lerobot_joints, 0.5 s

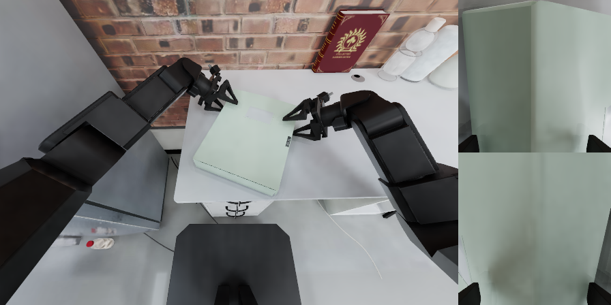R joints -24 35 20 -105 -93 -49 69, 538 -174 45, 23 72 -65, -25 -61 -76, 65. L joints 52 -20 -51 67 98 11 -73, 631 23 43, -10 -77 -63, -24 -60 76, 65. Torso joints 120. Base. Camera 220 25 422, 50 0 -86, 0 -100 0
{"right_j1.pos": -23.7, "right_j2.pos": 34.5, "right_j3.pos": 20.4, "right_j4.pos": -105.3, "right_j5.pos": -92.7, "right_j6.pos": -48.9, "right_j7.pos": 68.6, "right_grip.pos": 65, "left_j1.pos": 51.8, "left_j2.pos": -19.7, "left_j3.pos": -51.3, "left_j4.pos": 67.3, "left_j5.pos": 98.0, "left_j6.pos": 10.6, "left_j7.pos": -73.0, "left_grip.pos": 65, "t1.pos": 120.0, "forward.pos": 0.0, "left.pos": 0.0, "turn_left.pos": 0.0}

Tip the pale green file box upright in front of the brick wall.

{"right_j1.pos": -23.9, "right_j2.pos": 34.3, "right_j3.pos": 21.0, "right_j4.pos": -104.6, "right_j5.pos": -92.4, "right_j6.pos": -48.8, "right_j7.pos": 68.0, "right_grip.pos": 66, "left_j1.pos": 51.8, "left_j2.pos": -19.3, "left_j3.pos": -52.4, "left_j4.pos": 67.5, "left_j5.pos": 97.8, "left_j6.pos": 11.0, "left_j7.pos": -72.1, "left_grip.pos": 66, "t1.pos": 120.0, "forward.pos": -0.2, "left.pos": 0.0, "turn_left.pos": 0.0}
